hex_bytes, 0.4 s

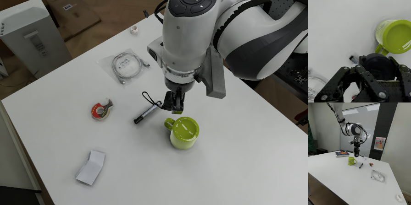R 65 538 279, 3 100 2, -9 2 -100, 52. Camera 691, 0 89 45, 100 0 0

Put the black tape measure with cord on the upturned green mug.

94B9AA8138007F7810D9E
